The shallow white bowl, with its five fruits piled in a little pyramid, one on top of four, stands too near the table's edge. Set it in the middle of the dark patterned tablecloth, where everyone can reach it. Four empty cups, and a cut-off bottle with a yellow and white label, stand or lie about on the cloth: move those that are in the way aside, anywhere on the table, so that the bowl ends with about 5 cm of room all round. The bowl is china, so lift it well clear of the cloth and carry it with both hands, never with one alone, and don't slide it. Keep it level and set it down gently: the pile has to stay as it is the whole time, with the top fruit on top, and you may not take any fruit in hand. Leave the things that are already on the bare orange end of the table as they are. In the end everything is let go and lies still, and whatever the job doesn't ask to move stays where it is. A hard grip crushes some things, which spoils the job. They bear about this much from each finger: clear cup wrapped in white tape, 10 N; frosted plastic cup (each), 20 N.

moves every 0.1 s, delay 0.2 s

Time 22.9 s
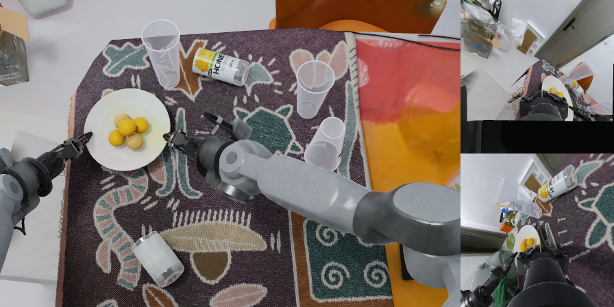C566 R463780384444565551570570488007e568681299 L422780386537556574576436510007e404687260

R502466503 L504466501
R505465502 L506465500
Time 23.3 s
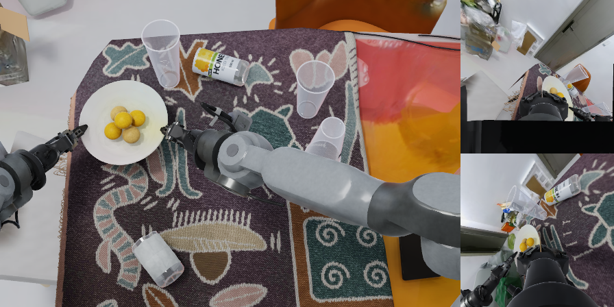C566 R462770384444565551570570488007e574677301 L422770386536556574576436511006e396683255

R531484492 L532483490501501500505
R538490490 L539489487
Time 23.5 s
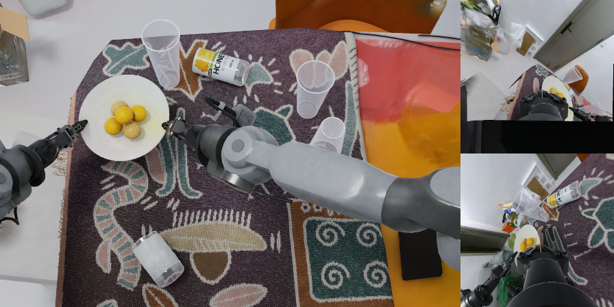C566 R465765383443565551570571488007e579674301 L424764385536556574576436511006e393682252

R544496488 L545496484
R545498487 L546497484e504513486
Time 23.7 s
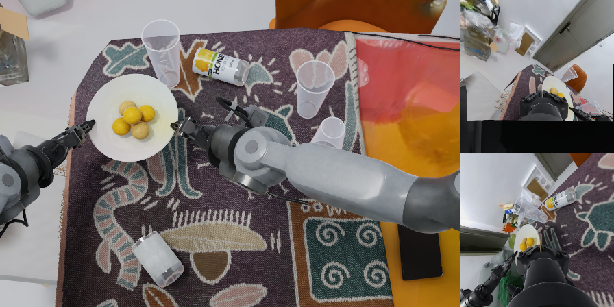C566 R471762380443565551570571488007e586672300 L430762383536556575577437511006e392682249

R546499486 L547498483e506515486
R546500486 L547497483
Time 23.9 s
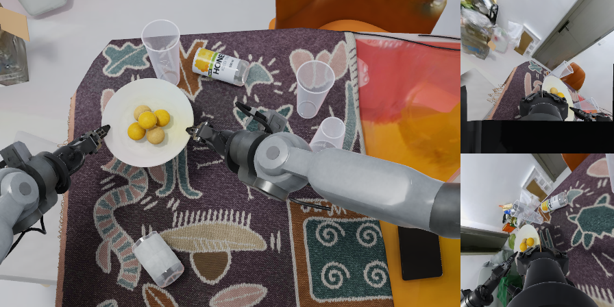C566 R479761377443565551570571488007e594671298 L438761380536556575577437511006e392683246

R546500486 L547497484
R546499486 L547497484
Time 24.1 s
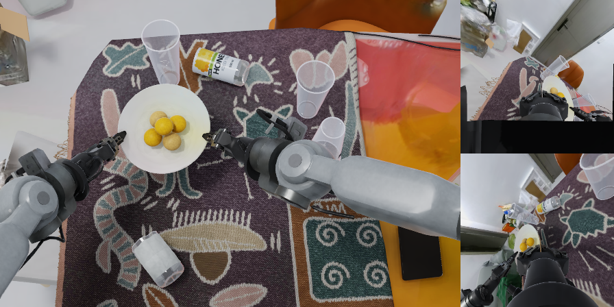C566 R487761374443565551570571488007e601669295 L447761377536556575577437511006e393686244

R543504487 L543502484
R538509488 L539506485
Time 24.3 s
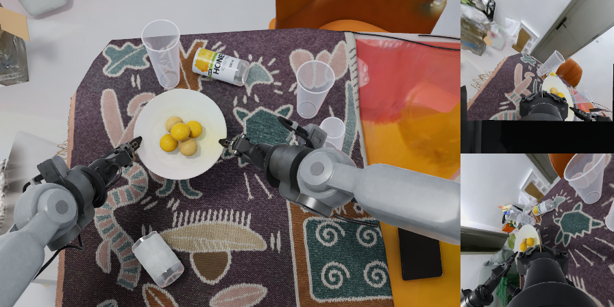C566 R496761371443564551570571488007e608668291 L455761374536556575577437511006e394688242

R528518491 L529515489
R521524495 L522522492e516517497
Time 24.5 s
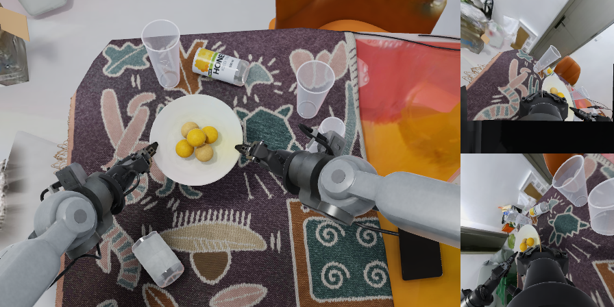C566 R503762368443564551569571488007e614666288 L463762371536556575577436511006e396690242

R512528497 L513526495e516516497
R506528499 L507527497
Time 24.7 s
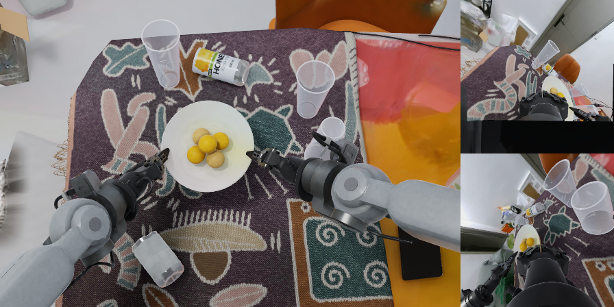C566 R508766366443564551569571488007e616666285 L468766369536555575577437510006e398692241

R501525501 L502524499
R500523501 L501522499
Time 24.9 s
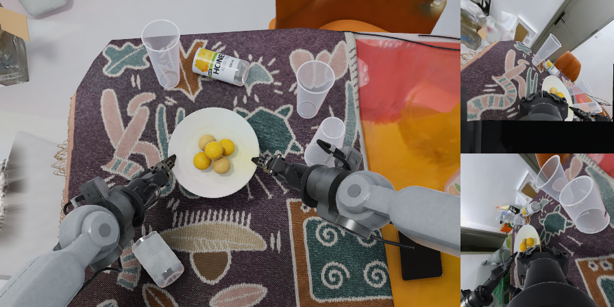C566 R510771366443564551570571488007e616668285 L470771368537555575576436510006e401695241

R500517500 L501516499
R500511500 L501511499
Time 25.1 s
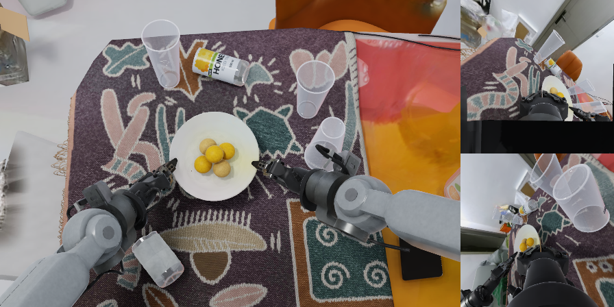C566 R511776366443564551569571488007e614671285 L470776368537555575576436510006e403697242

R500507501 L501507499
R500506501 L501506500
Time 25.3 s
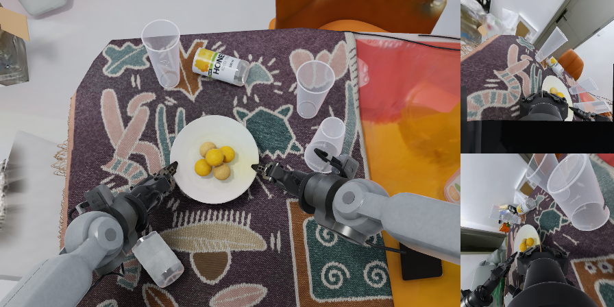C566 R511779366443565551570571488007e613672285 L470779368537556575576436510006e405697242

R500504501 L501503500
R500502501
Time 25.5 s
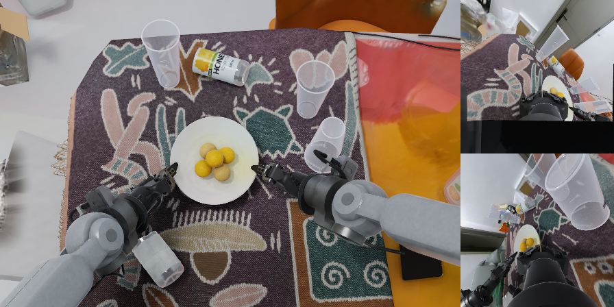C566 R511780366443565551570571488007e612673285 L470780368537555575576436510006e405698242

L502501499
L502501499
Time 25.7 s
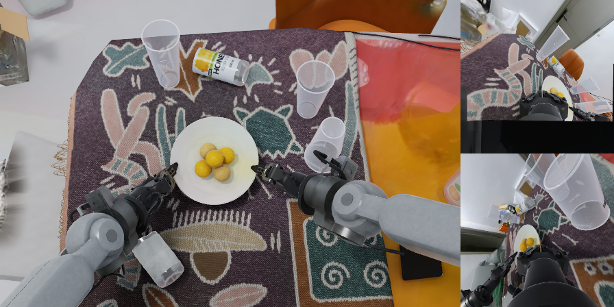C566 R510781366443564551569571488007e612673285 L470781368537555575576436510006e406698242

L502501499
L502501499
L502501499
L502501499
L501501498500500500507
R500501500 L501500498
R501500500 L501500498500500500509
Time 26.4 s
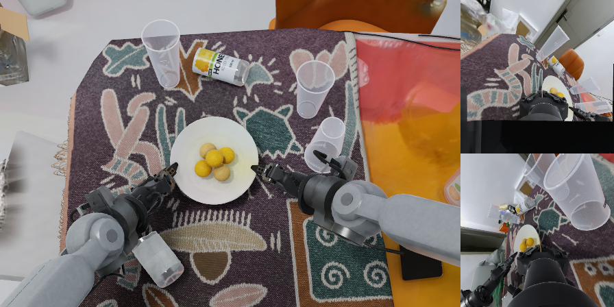C566 R510781366443564551569571488007e612673285 L470781368537555575576436510006e406698242

L501501498
R501500499500500500520 L501501498500501499521
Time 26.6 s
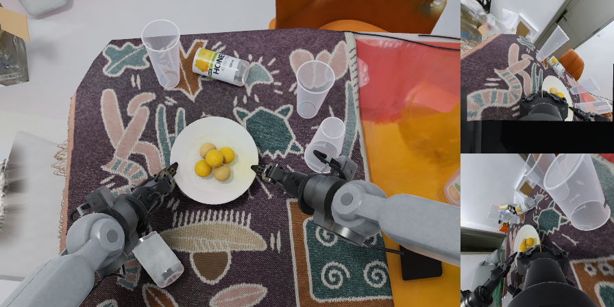C566 R510781366443564552569571488007e612673285 L470780368536555575576436510006e406698242

R501500499500500500520 L501501498500501499521
R501500499500500500515 L500500498499500500514
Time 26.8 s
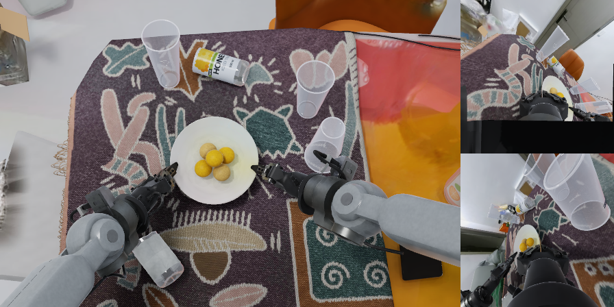C566 R511781366443564552570571488011e612673285 L470781368537555575576436509012e406698242

R501500499
R505495495 L496495494
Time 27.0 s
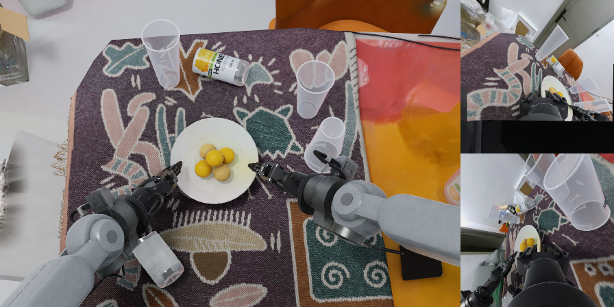C566 R511781366443564552570571488024e612673285 L470781368537555575576436509025e406698242

R509490491 L492491488
R516482486 L489485480
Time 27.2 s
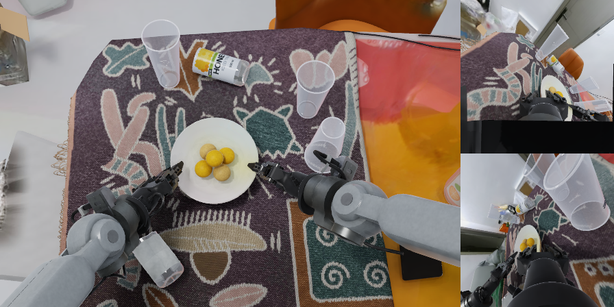C566 R511781366443564552569571488025e612673285 L470780367537555575576436510026e405698242

R520476483 L490478476
R520466476 L492468470
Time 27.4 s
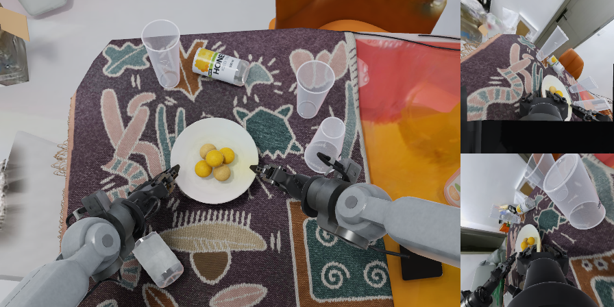C566 R512778363443564552569571488025e615671283 L468779364537556574576436510026e402696239

R519459471 L495459466
R515456470 L500456466
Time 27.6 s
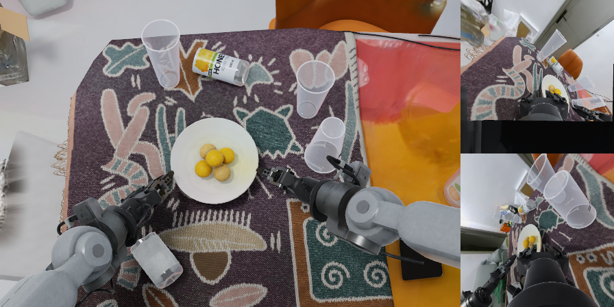C566 R516773359443564552569571488025e620667280 L466774359536556574576436511026e397693234

R514458471 L502456468e479480470
R511467478 L503466476e486485476
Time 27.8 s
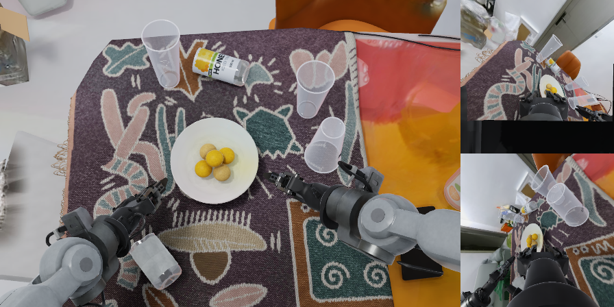C566 R518765353443564552569571488025e627662276 L464766352536556574576436511026e391689228

R508477485 L502476483
R505489493 L500488491
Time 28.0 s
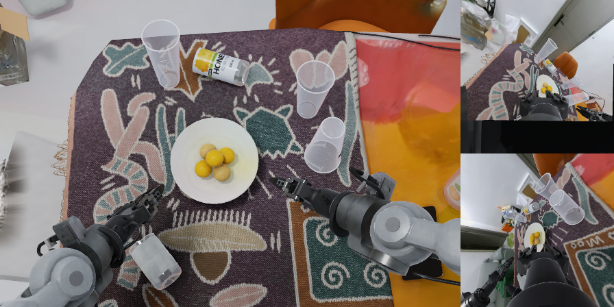C566 R521755347443564551569571488025e632657272 L464757345537556574576436510026e387684223

R502496497 L499495497
R502499499
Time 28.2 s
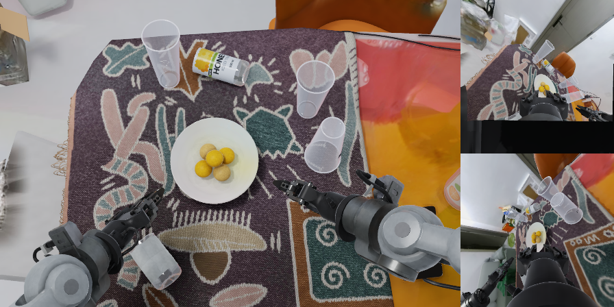C566 R522753346443564552569571488025e634655270 L464755343537556574576436510026e386683221

hold
hold
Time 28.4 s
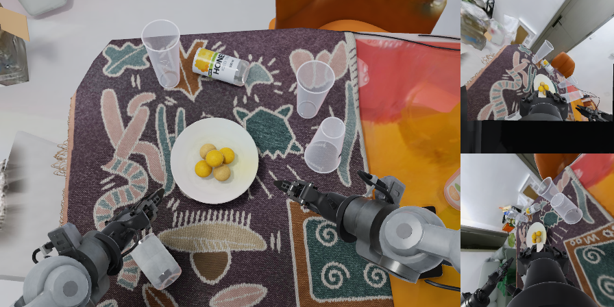C566 R522753345443564552569571488025e634655270 L465754343537555574576436510026e385683221

hold
hold
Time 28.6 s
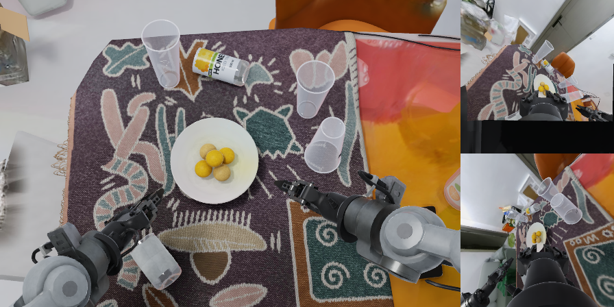C566 R522753345443564552569571488025e634655270 L464754343537555574576436510026e385683220

hold
hold
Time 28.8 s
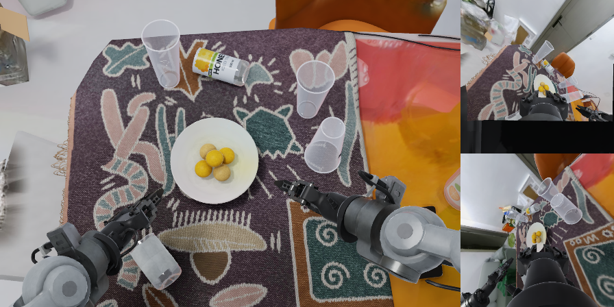C566 R522753345443564552569571488025e634655269 L464754343537555574576436510026e385682220

hold
hold
